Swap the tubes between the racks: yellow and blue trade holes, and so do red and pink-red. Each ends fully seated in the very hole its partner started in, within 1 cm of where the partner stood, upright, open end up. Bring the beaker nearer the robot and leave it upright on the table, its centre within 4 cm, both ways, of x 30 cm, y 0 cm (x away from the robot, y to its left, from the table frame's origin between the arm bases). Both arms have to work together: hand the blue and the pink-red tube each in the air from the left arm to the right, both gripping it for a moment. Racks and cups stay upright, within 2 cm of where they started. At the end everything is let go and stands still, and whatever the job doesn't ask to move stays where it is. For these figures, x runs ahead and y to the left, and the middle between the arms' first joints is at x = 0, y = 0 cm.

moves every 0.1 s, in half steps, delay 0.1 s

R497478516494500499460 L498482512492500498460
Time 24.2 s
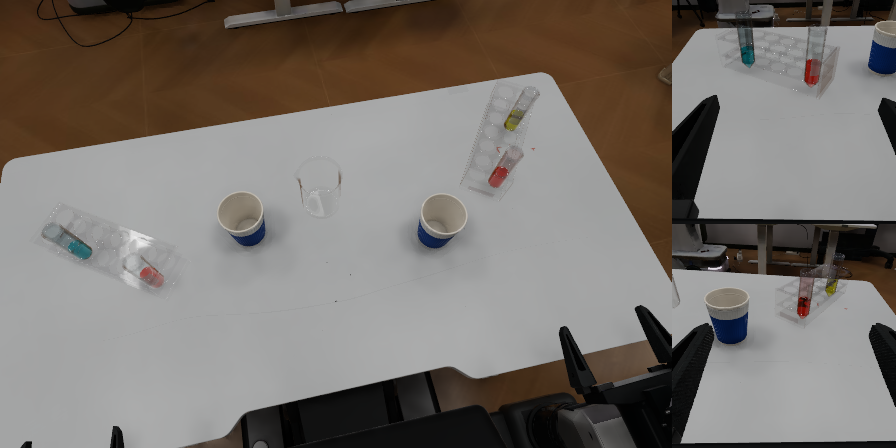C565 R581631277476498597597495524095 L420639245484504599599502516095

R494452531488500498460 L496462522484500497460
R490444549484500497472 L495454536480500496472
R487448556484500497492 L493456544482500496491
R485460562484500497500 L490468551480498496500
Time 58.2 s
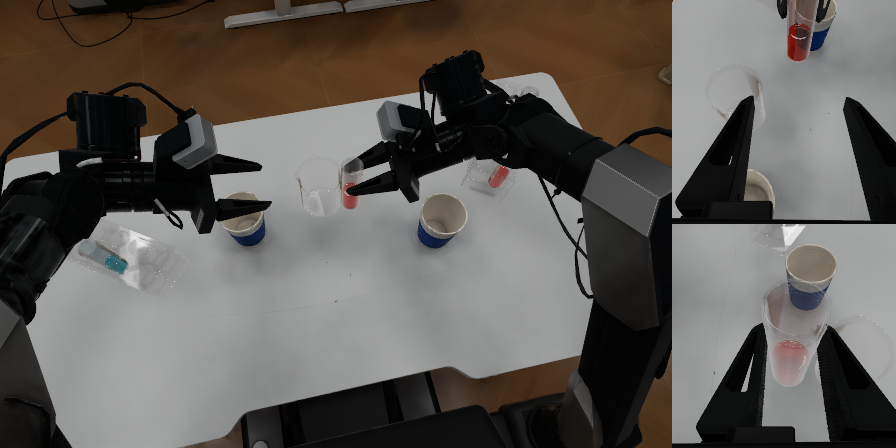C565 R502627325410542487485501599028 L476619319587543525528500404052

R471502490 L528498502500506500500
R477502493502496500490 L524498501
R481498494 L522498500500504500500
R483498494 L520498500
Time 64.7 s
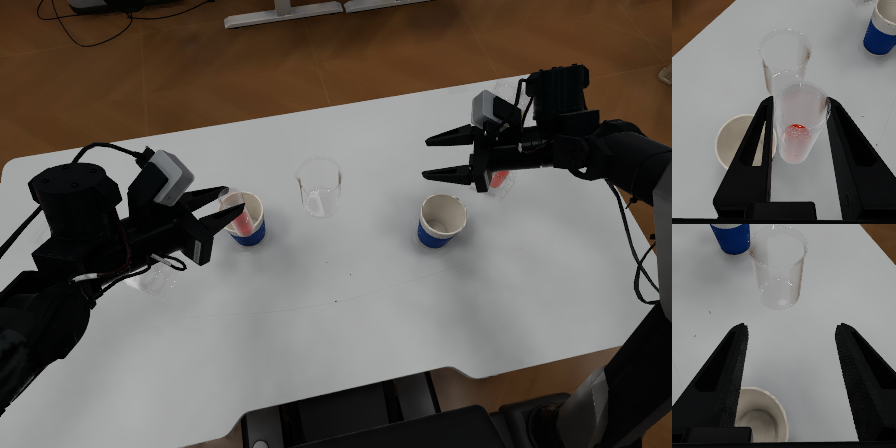C565 R534634340411542519521500598052 L464621315563543565571500430029

R569512532500526500500 L453502489500472500490
R569512532500524498500 L454502487500472500490
R567512530500526498500 L454502487500472500490
R567512532500526500500 L456502487502474498490
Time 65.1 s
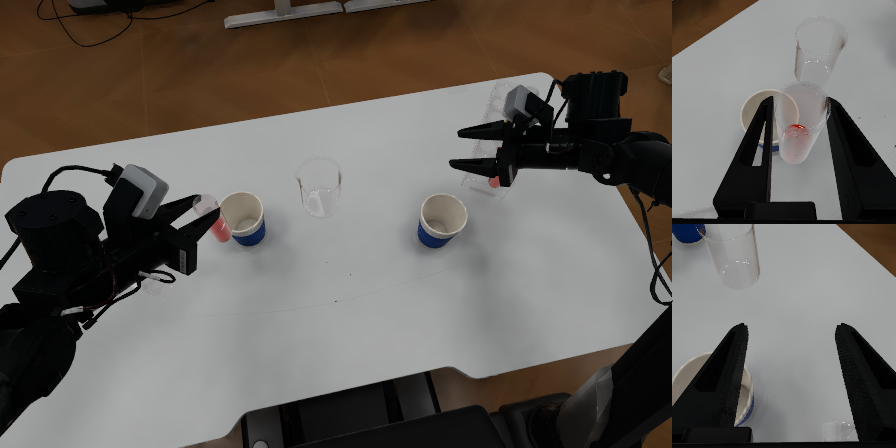C565 R547636346416542533537500593052 L455622313549543576584500445029

R567512530500524500500 L456502487502472498490
R569512532500526500500 L456504487500472500490
R569514532500526500500 L456502487500472500490
R567514530500526500500 L455502489500472500490
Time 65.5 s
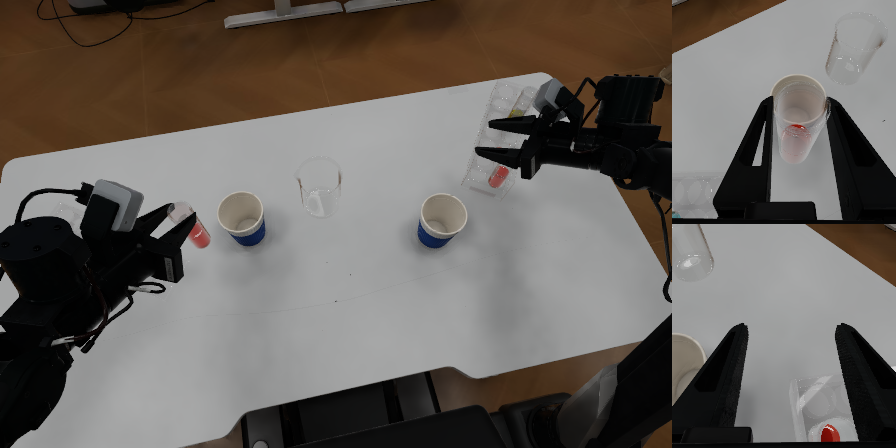C565 R560637352423542548552500585052 L447623311534542584593501462029

R567516532500526500500 L456502487500472500490
R567516532500524498500 L456502487500474500490
R567516530500524498500 L456502487500474500490
R567516532500526500500 L456504487500472498490
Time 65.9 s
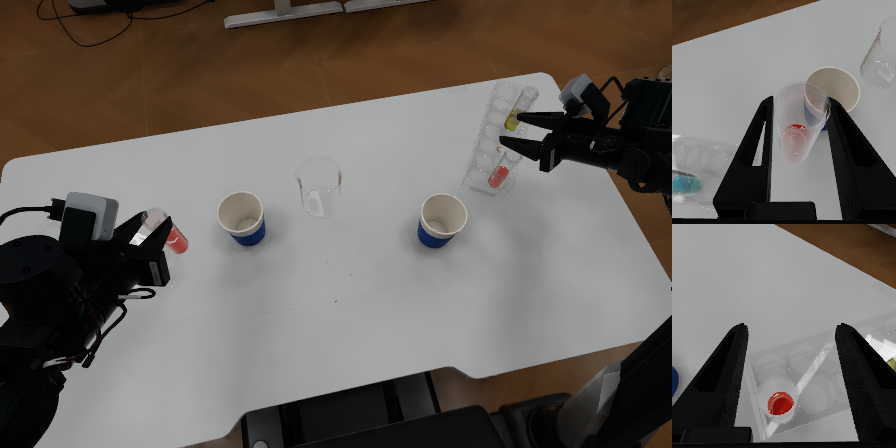C565 R573640359432542560566499575052 L439623309517543589598501481029

R569516532500526500500 L456506487500472498490
R567518532498524500500 L456508487500472500490
R567518532498524500500 L456510487500472500490
R540510522500516500500 L473506491500484500490
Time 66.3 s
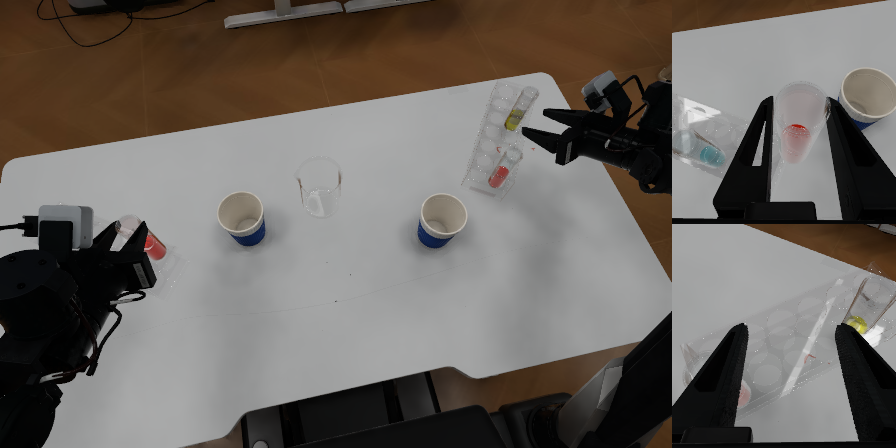C565 R585643365443542570578500563052 L430624307500543590600500500029

R532510523502512500500 L477508491500486500490
R532512525502514500500 L471510492500482500490
R535518527500514500500 L471514492500484500490
R523512517500508500500 L481510494500490500490
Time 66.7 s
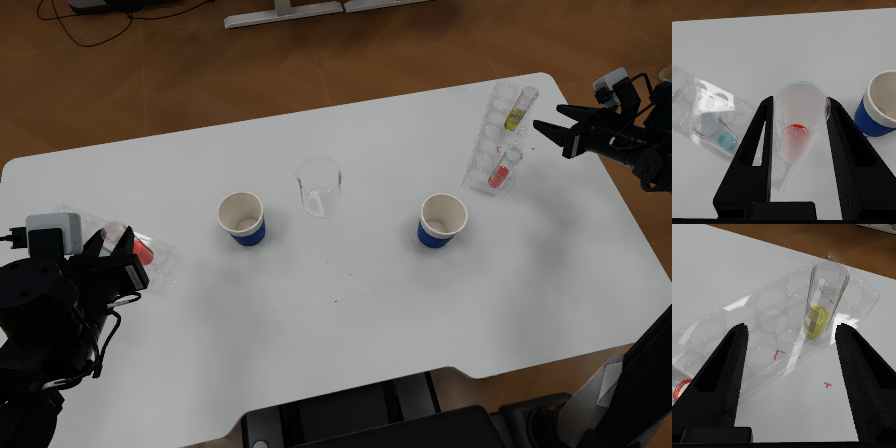C565 R592646369450542576583500555052 L425626306490543590599501511029

R511510515500506498500 L487514495500492500490
R505510517 L489518496500492498490
R503512517500504500500 L489522496500494500490
R501514515 L490522498498494500490
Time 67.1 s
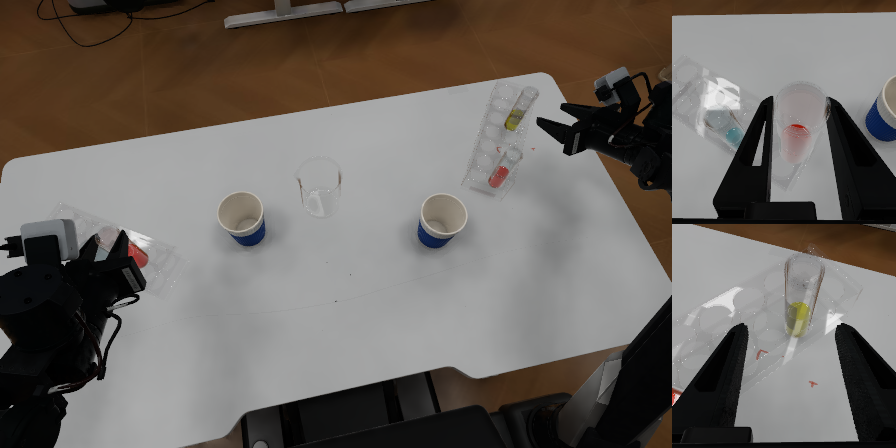C565 R595648373453542578586500552052 L423628305485542590599500516029

R499510514 L490520498498494500490
R499508514502502500500 L490518498
R501508515 L491518496498496500490
R500508510500502498500 L491516496498494500490
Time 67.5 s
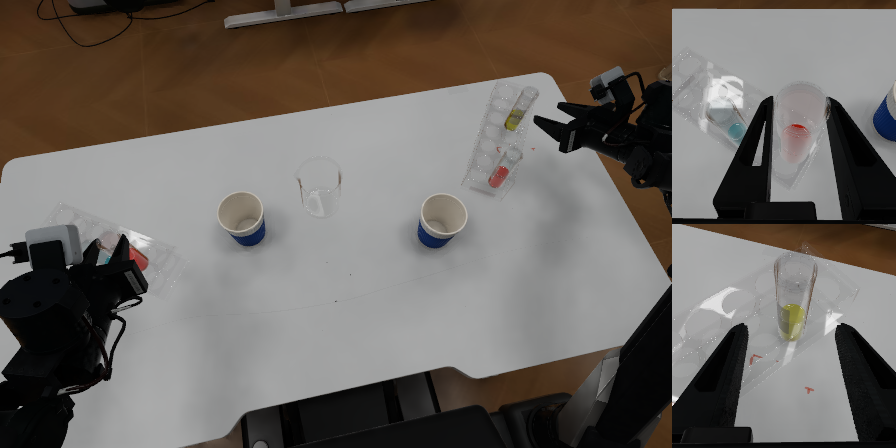C565 R595650375454542578586500550052 L422631305483542589598500519029

R499506506 L494510499
L498506500
L498504500
L496504499
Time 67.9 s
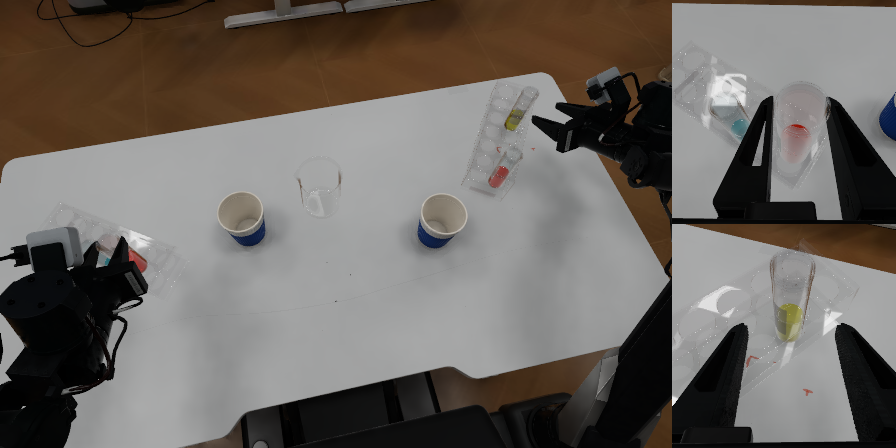C565 R595651376455542579587500550052 L421632304481542589598500521029

L498504500
hold
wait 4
R489514522 L498510498
R477530544 L497520495
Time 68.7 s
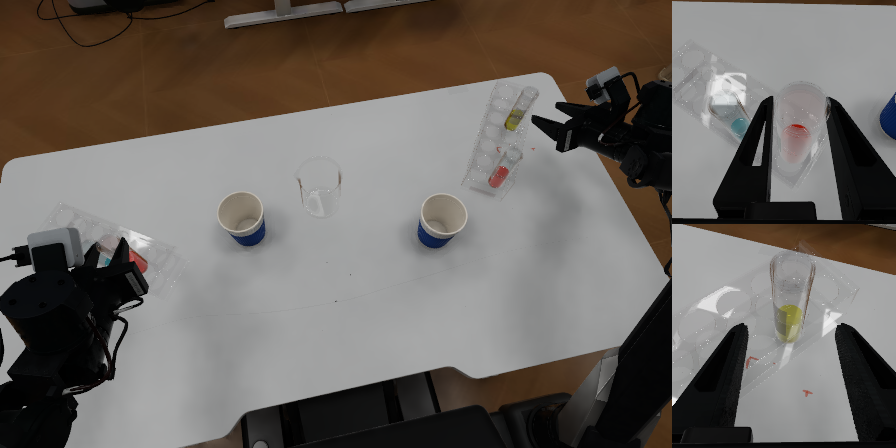C565 R595651377455542579587499549052 L421633304481542589598500521029

R470538547 L495530493
R473536542 L495534495
R482520529 L496540497
R487512522 L498546498
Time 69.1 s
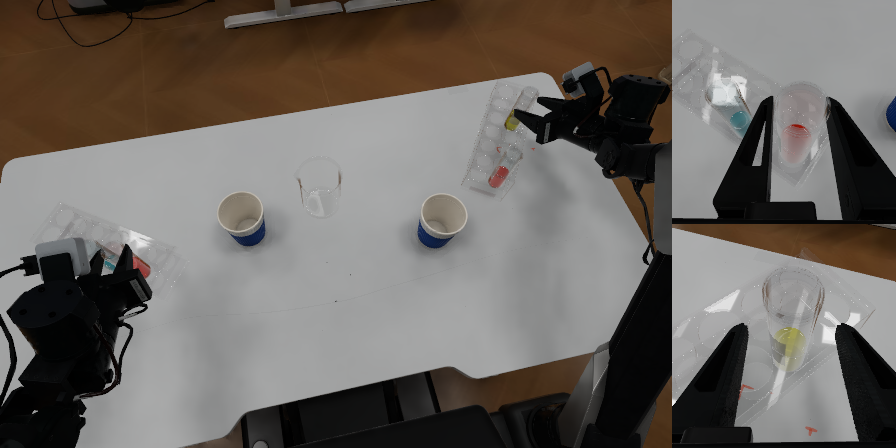C565 R590657385455543579587500550052 L420638304480542589598500522029

R493508513 L500548498
R496506507 L498548498
R500506502498502502460 L500542500
R500504500500502502460 L500540500
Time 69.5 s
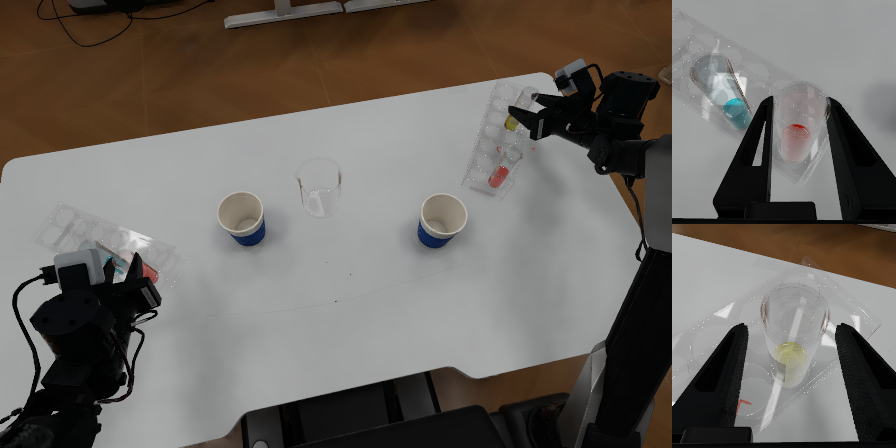C565 R589658387455542579587500550046 L420646304481542589598500521029

R498502500500500500461 L500530500
R498502498500500500473 L498526498
R500504498498500500473 L498514498500500500525
R500502498498500500473 L500506498500500500525
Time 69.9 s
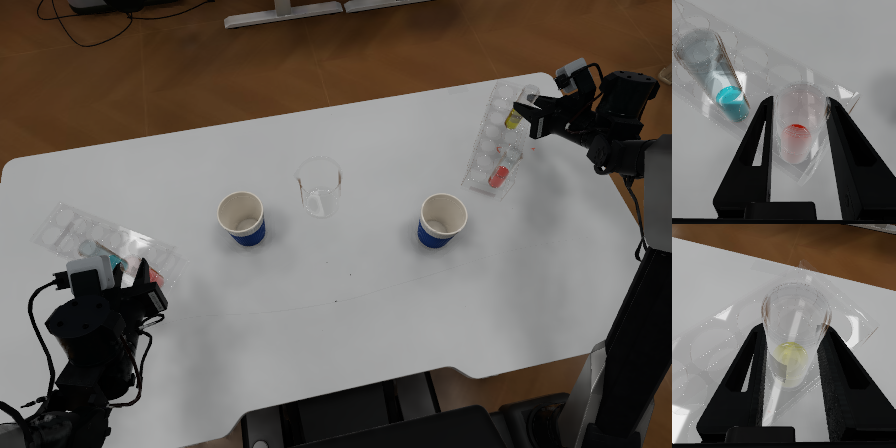C565 R589657388456541579587499549028 L420651304481542589598500521030

R500500500 L498504498498500502521
hold
hold
hold
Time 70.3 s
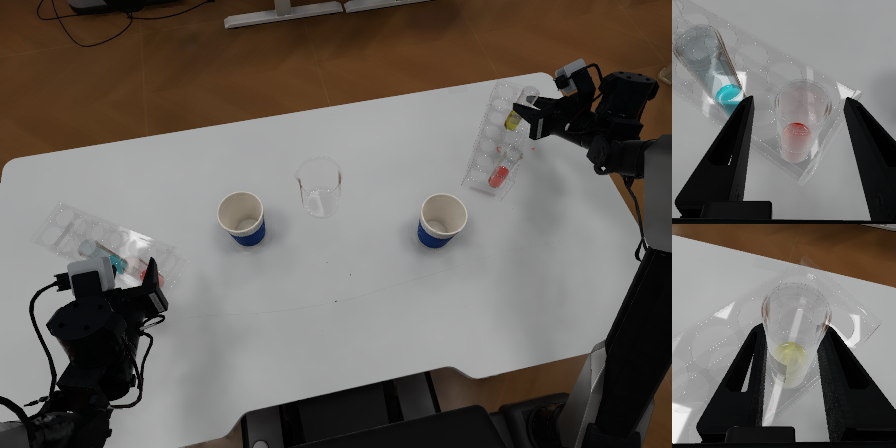C565 R589658388456542579587500549028 L420652303481542589598500521053

hold
R500486502
R500472502
R500458502 L511474486500508500500
R500444502 L524448472500516500500
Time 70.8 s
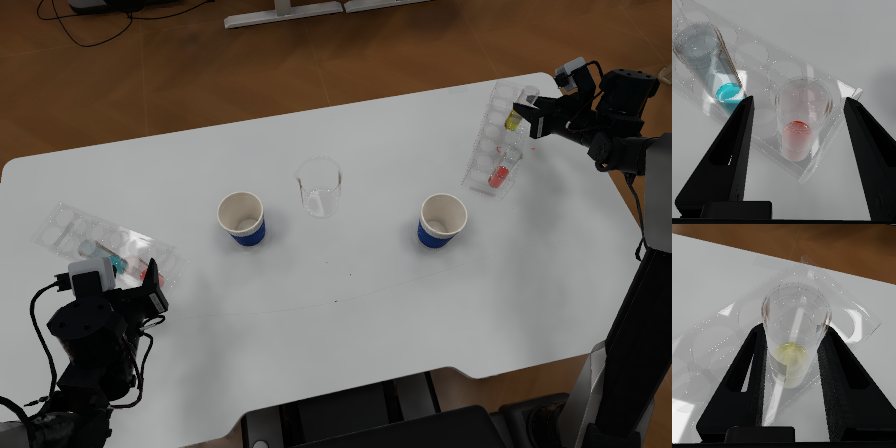C565 R589657388456544578587501549028 L421652303481544588598501521053

R500430502 L535432480506524499500
R500424502 L538438495506528499500
R500418502 L538460504502530498500
R500416500 L535464509502530498500
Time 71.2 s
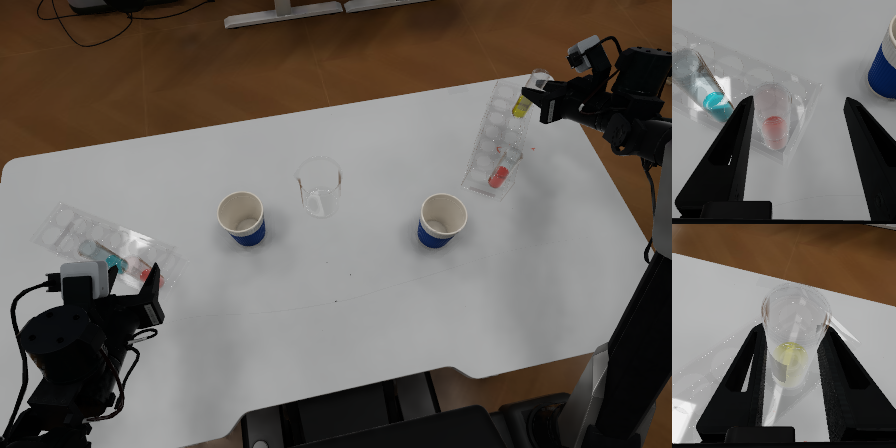C565 R589646388456544578587501549028 L427643300496543590600500504053

R480424488504492501490 L529470510502528500500
R460436474504484501490 L526472511502524500500
R458452473504484501490 L518480510502518498500
R451468470504482501490 L518482510502518498500
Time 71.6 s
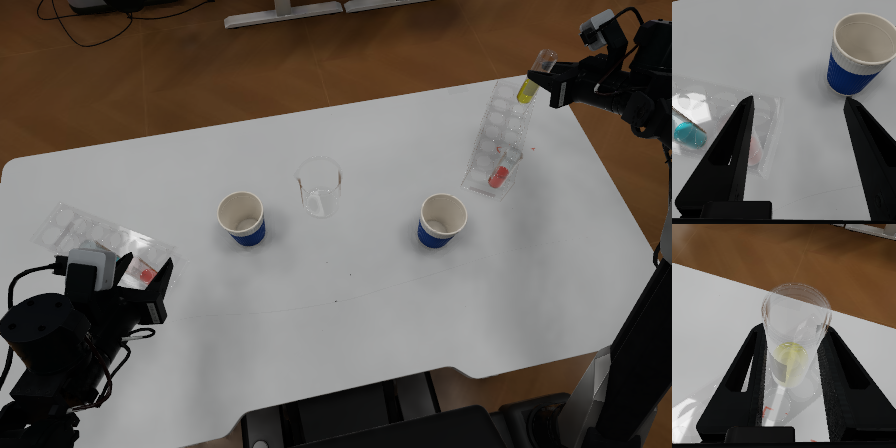C565 R585634385451543576584501554028 L433638301514543589599500484053

R442480462502478500490 L520484510500520500500
R439488459500478500490 L520484512500518500500
R439492457500478500490 L520484512500518500500
R438494455500478502490 L522486513500522500500
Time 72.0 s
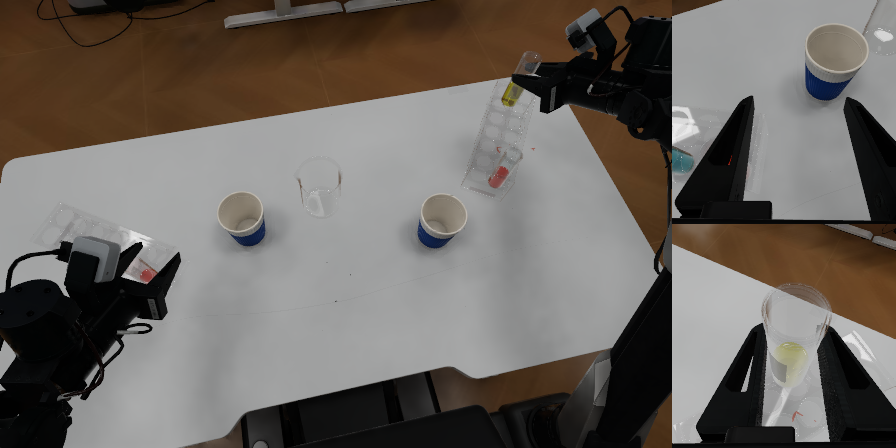C565 R574630378442542569576499565028 L438635303526543587596500471053

R439494457500478502490 L520486512502520500500
R439494457500478500490 L520486514500518498500
R437494457500478500490 L522486513500520498500
R439494457500478502490 L520486512500520500500
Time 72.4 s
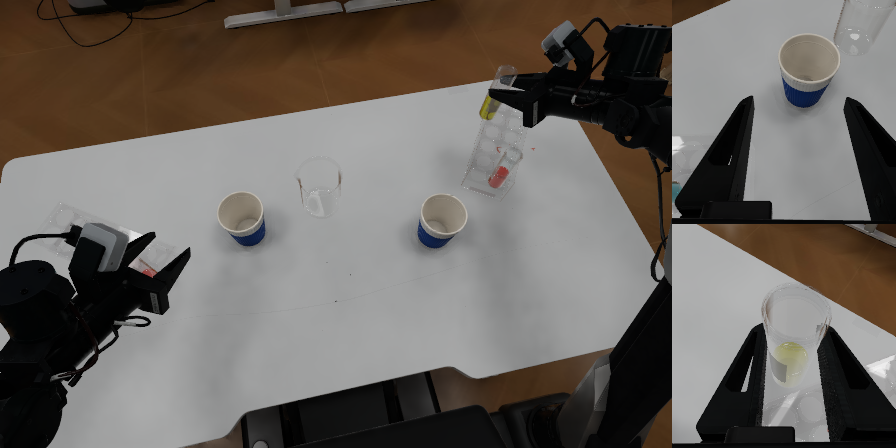C565 R563630370432543560566499575028 L442632305539542582590500457053

R439494457500478502490 L520488512500520500500
R438496455500476502490 L522486515500522500500
R439494457500478502490 L520486514500520500500
R439494457500478500490 L520486514500518500500
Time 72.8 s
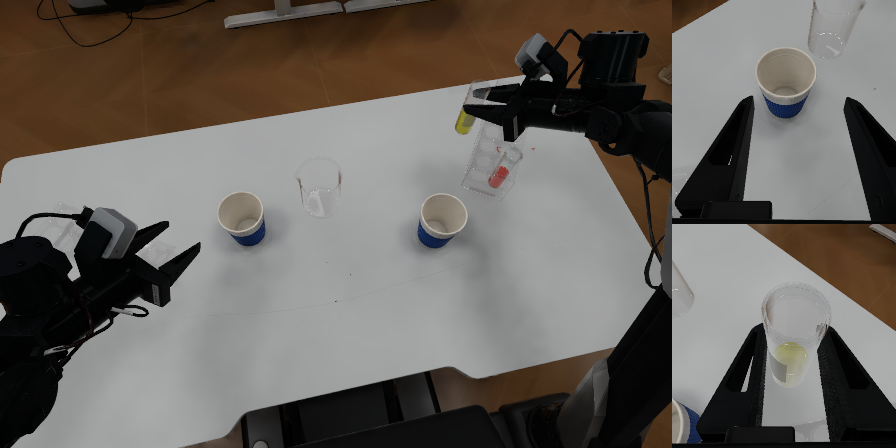C565 R551629362424542549554500584028 L447630307550542575583500444053

R438494455502476500490 L522486513500520500500
R439494457500478502490 L522488513500520500500
R439494457500478502490 L522488513500520498500
R438494455500476500490 L522486513500522498500
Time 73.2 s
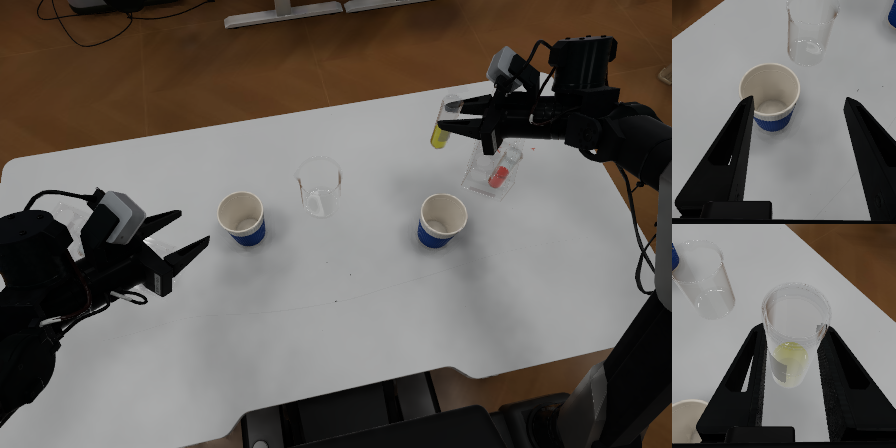C565 R539629354417543537541500591028 L451628309560542568574501433053

R442494456500478500490 L520486512500520500500
R439492457500478502490 L520486512500520500500
R437490457502476502490 L524486513500522500500
R439490457502476502490 L524488513500520500500
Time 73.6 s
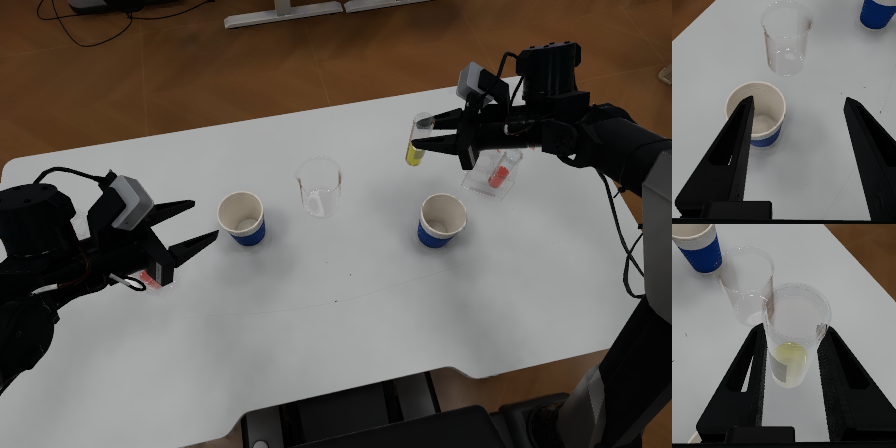C565 R528629346413543524527500596028 L455625310570542558564501423053

R439494457500478502490 L524488513498520500500
R437494457500478502490 L526486511498522498500
R441496460500478500490 L528486512500520498500
R441496460500476500490 L530488512500520500500
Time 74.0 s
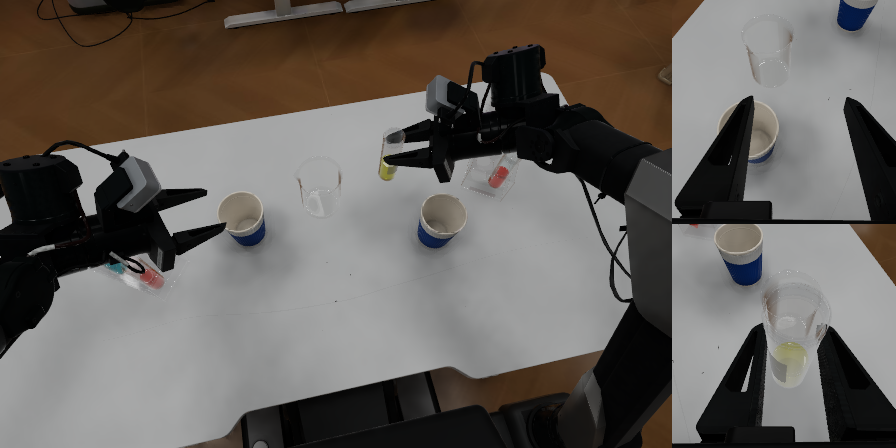C565 R516627337410543511512500599028 L459623313577542548553500415053

R437496459500476502490 L533486511500524500500
R439496459500478502490 L530486512500522500500
R439498459500478502490 L532488513500522498500
R438496461500480502490 L536488513500522498500
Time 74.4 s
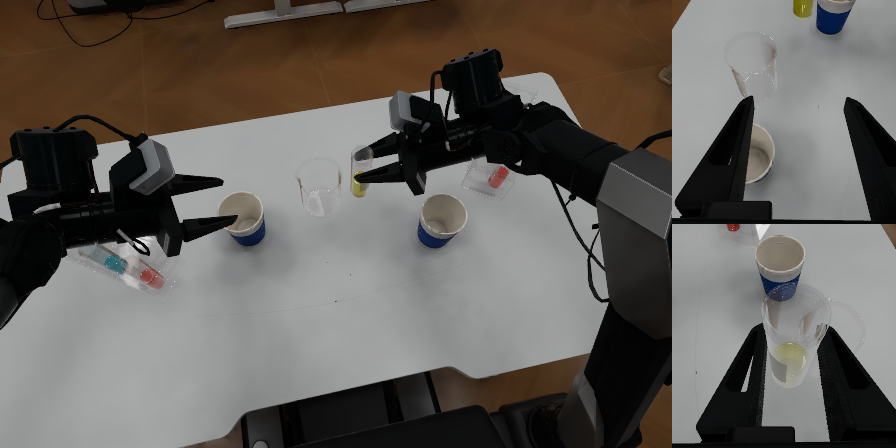C565 R505627330410543498497500600028 L464620314583542537540501408053

R442496466500482502490 L534490513498520500500
R462498478500488500490 L525494509500514500500
R468498485500492500490 L525494507500510498500
R470498488 L527496506500508498500
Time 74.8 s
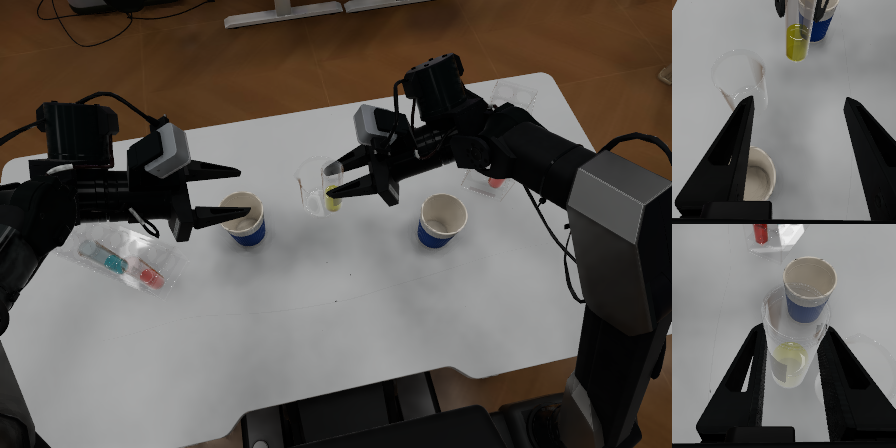C565 R495627324410542488487500599028 L469619317586542527530500405053

R470500488500494502490 L529498506500508500500
R473500491 L526500503500508500500
R479500494 L522500502500508500500
R481498494500498500490 L518498504
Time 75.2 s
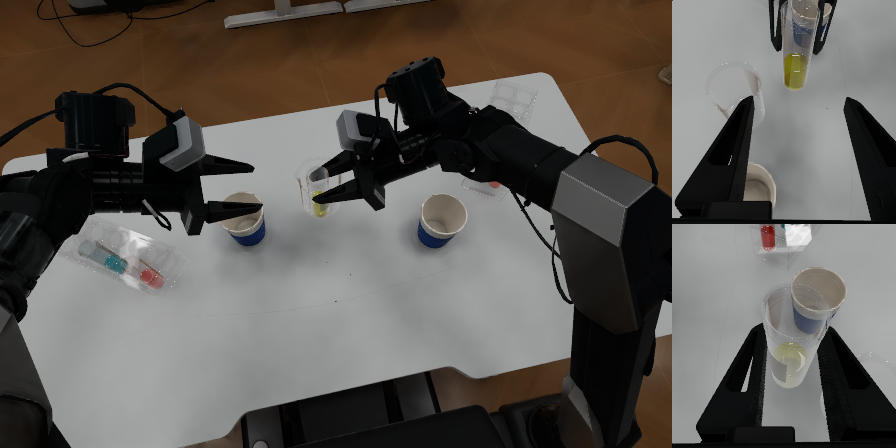C565 R490627322411542486484500599028 L473618318587542524526501403053

R483498494 L518498504
R485498495500496500490 L516498501500506498500
R485500495 L516500501500506500500
R486500497 L514500503
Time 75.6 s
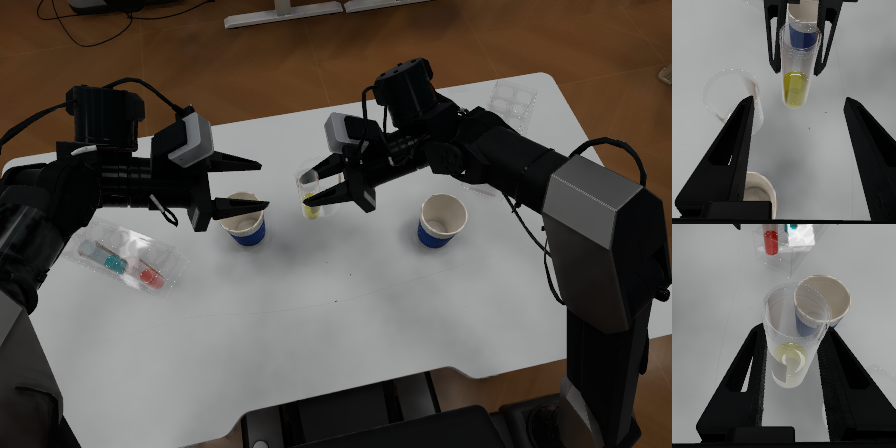C565 R487627321411543484483500598028 L475618318588542521523501403053

R493500496 L512500500
L506500499
L504500499
L504500499
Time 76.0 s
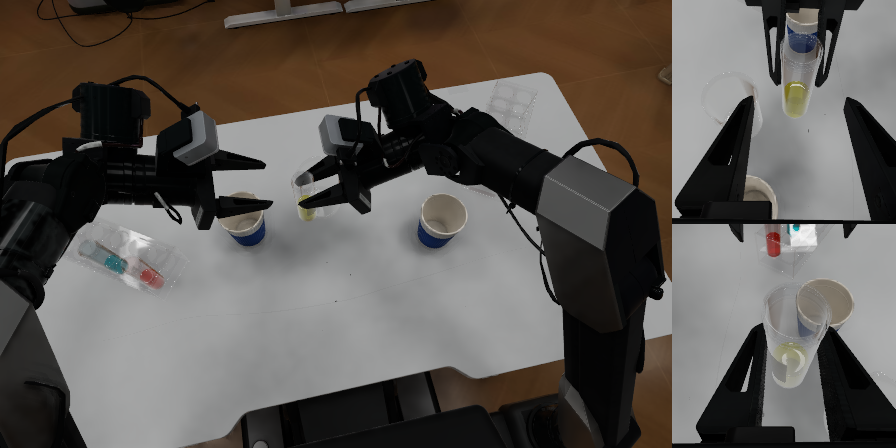C565 R486627320411543484482500598028 L476618318588542520522500403053

L504500499
L504500499
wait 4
L520506504
L535512507
L540514506
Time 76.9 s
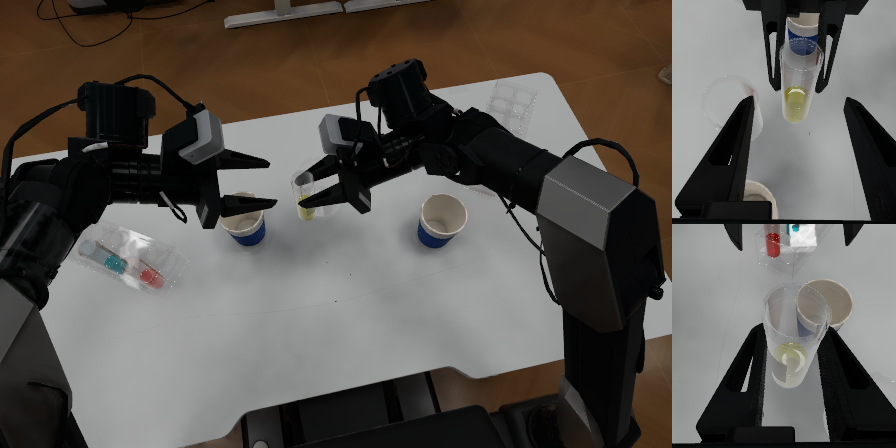C565 R486627320411543484482500598028 L478618319588542521522501403053

L532512504
L525508505
L522506502
L518506502
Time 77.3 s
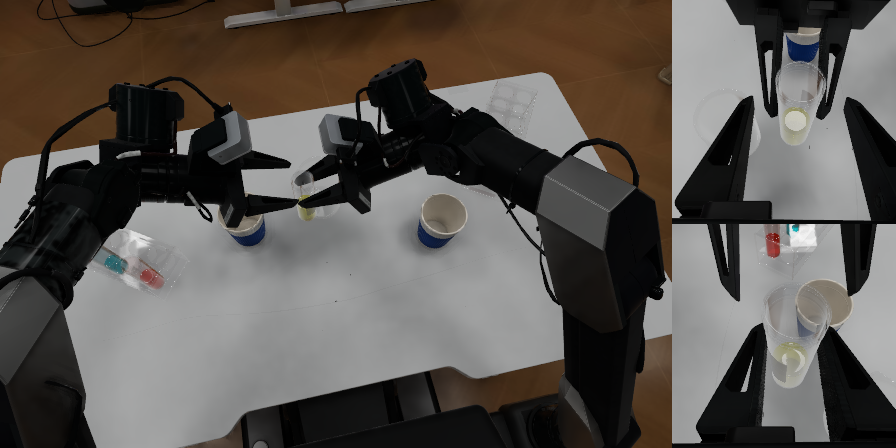C565 R486627320411543484482500598028 L484620320588542520522501402053

L516504503
L510504502
L510504502
L512500502
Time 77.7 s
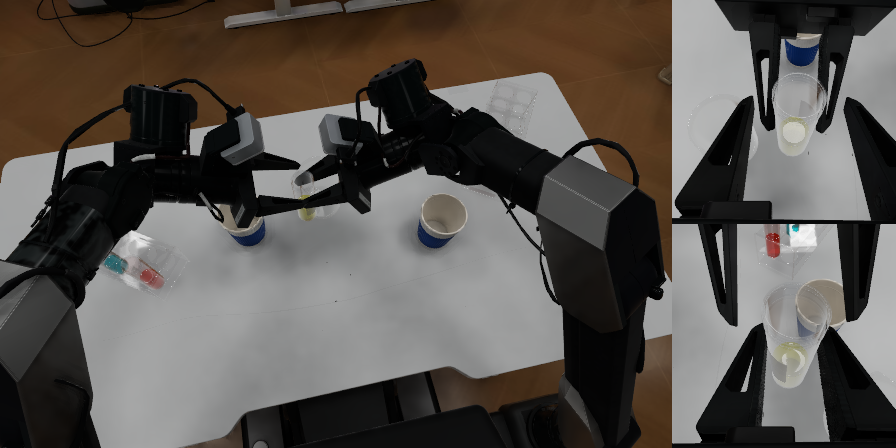C565 R486627320411543484482500598028 L487621320588543520522500402053

L514500503
L508502502500500498460
L504500503500500498460
L500500500500500500461
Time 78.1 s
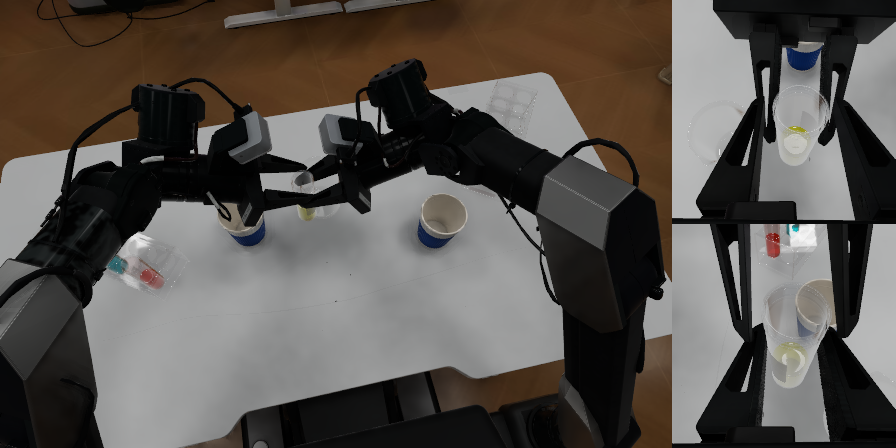C565 R486627320411543484482500598028 L489621321588542520522501402034

L500498500500500500472
L500498500500500500472
L500498500500502500472
hold
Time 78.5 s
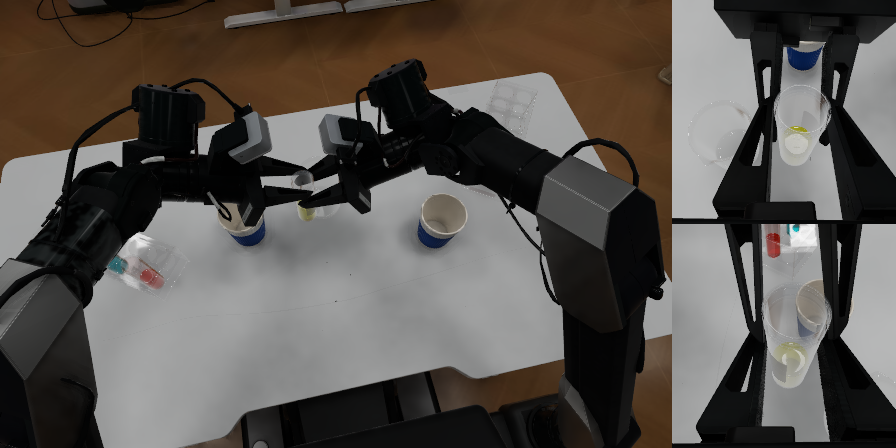C565 R486627320411542484482500598028 L489621321588542520522501402029

hold
hold
hold
R500500500500500500526
R500500500500500500526
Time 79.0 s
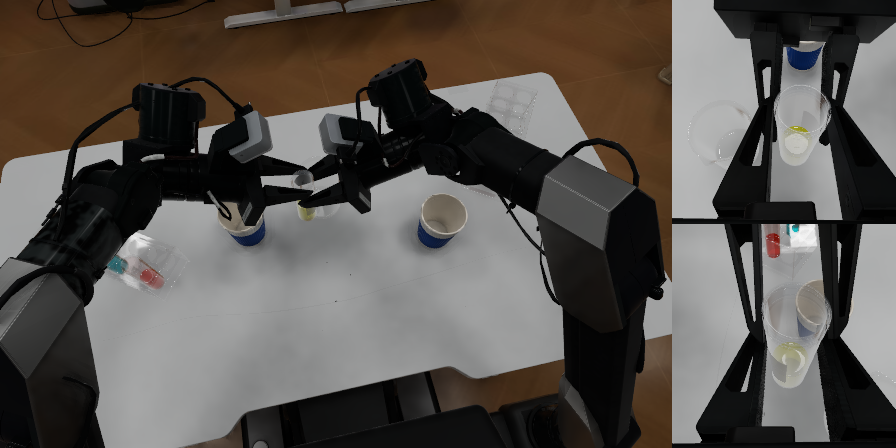C565 R486627320411542484482500598030 L489621321588542520522501402029

R500500500500500500521
hold
hold
hold
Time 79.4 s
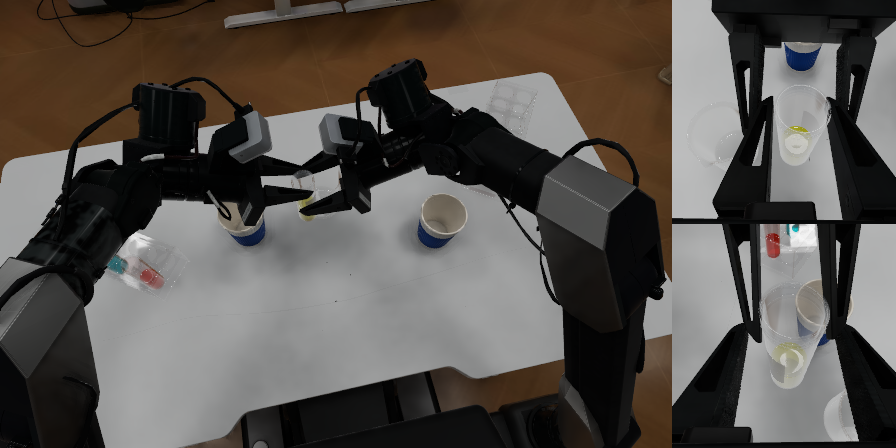C565 R486627320411542484482500598052 L489621321589542519521501402029

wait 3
R516500503500500500540 L473496494500496500490
R531500506500500500540 L443492491500494500490
R539504510500506500528 L422488491498488500490
R541502510500512500509 L420488494498484500490
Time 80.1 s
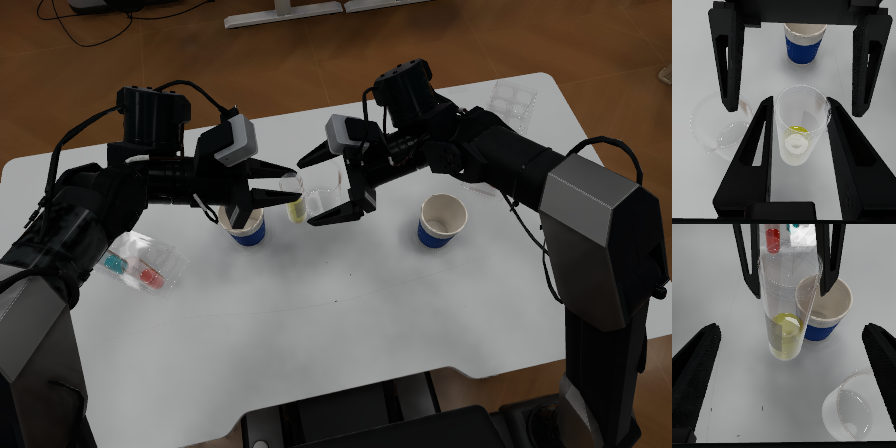C565 R489628321411543484482500598089 L483621320588542521523501403029

R539504508500516500500 L422494492500482500490
R537506507498520498500 L424496495500480500490
R531510506498522498500 L422496494500478498490
R525510505500522498500 L421496496500478498490
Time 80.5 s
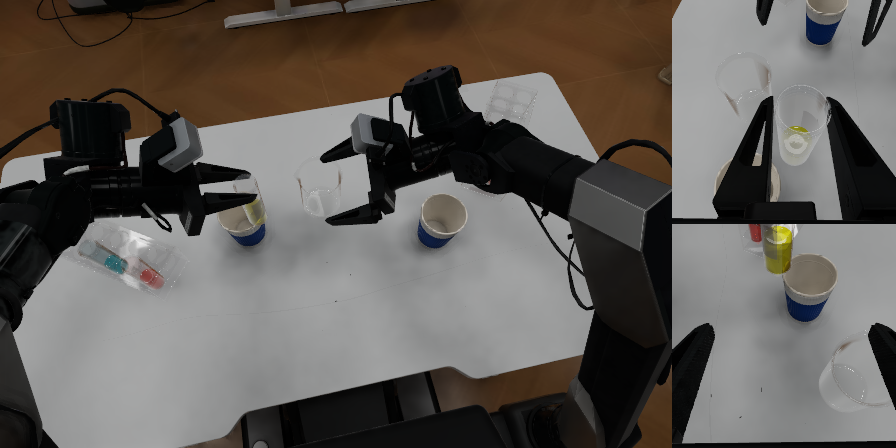C565 R495629323410543494494500600094 L469620319585543531535500406029

R520510504500522498500 L421498496500476500490
R518510504498522498500 L423498497500476500490
R516510501498520498500 L423498497500476500490
R514510501500520498500 L421498498500476500490
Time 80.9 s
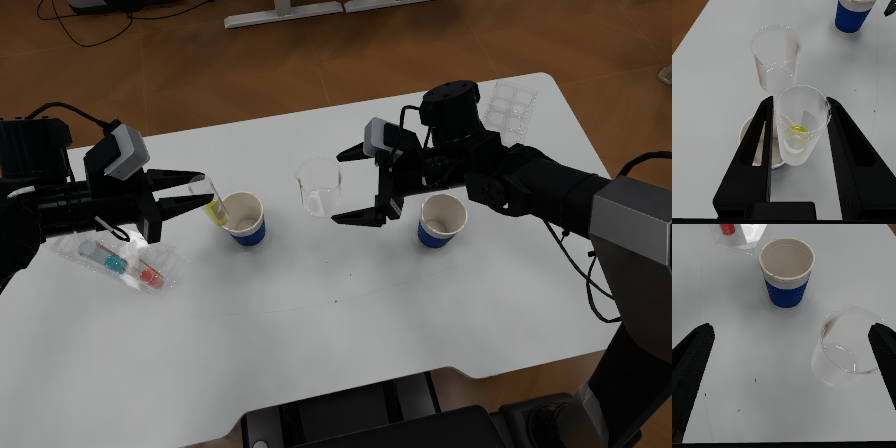C565 R499631325411544508510500600094 L454620319579542544548500412029

R510510500500520498500 L421500498500474500490
R508510500498520498500 L421500498500474500490
R508508500498520498500 L423500497500476500490
R508508500500520498500 L421500496500476500490
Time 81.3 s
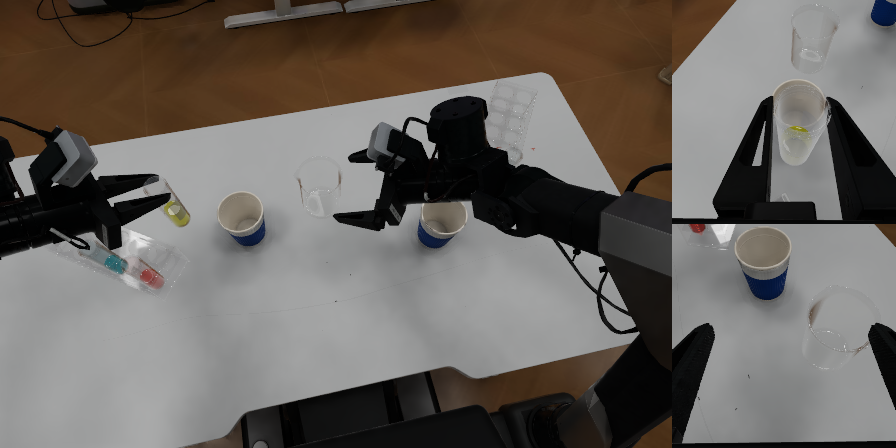C565 R502633326414546522525500597094 L439620319571542556561500421029

R506508499500518500500 L421500496500476500490
R507510497498518500500 L421498496500474500490
R506512499498520498500 L421498496500474500490
R506512499498520498500 L421500496502476500490
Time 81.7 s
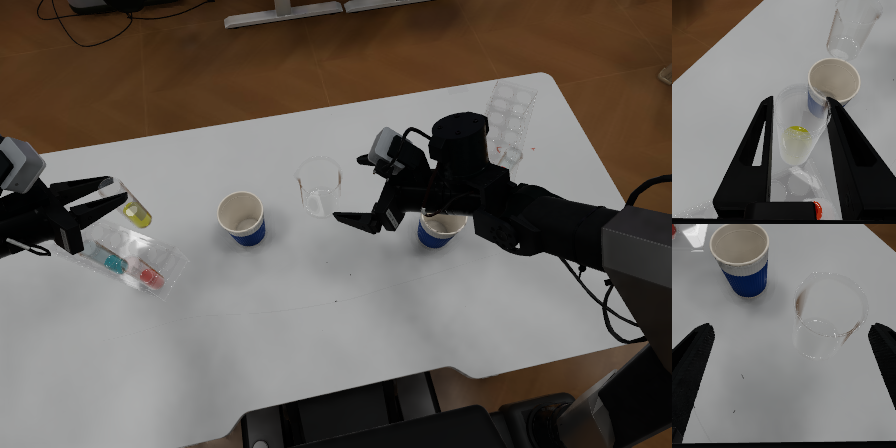C565 R503635327418547534538500592094 L425620319562543566573500432029

R504510499498520498500 L421500496500476498490
R504512501498520498500 L421500496500476498490
R502512500498518500500 L421500496500476500490
R504514501498518500500 L421504496500474500490
